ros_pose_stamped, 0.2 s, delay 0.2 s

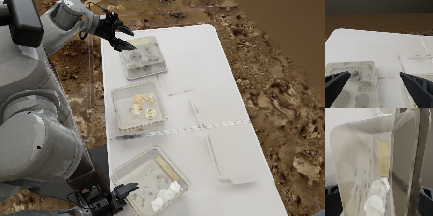R 138 -222 65, 95 14 -29, 29 3 96, 79. L 352 298 209, 77 -25 -59, -27 -96 5, 79. Camera 118 -476 976, 23 48 -85, 90 -43 0
right_pose: {position: {x: 0.1376, y: -0.2216, z: 0.0655}, orientation: {x: 0.528, y: 0.604, z: 0.453, w: 0.389}}
right_gripper: {position: 0.0788}
left_pose: {position: {x: 0.3521, y: 0.2985, z: 0.2086}, orientation: {x: 0.885, y: -0.110, z: 0.445, w: 0.084}}
left_gripper: {position: 0.0788}

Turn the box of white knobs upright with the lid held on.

right_pose: {position: {x: 0.1407, y: -0.2211, z: 0.0662}, orientation: {x: 0.527, y: 0.603, z: 0.454, w: 0.390}}
right_gripper: {position: 0.0746}
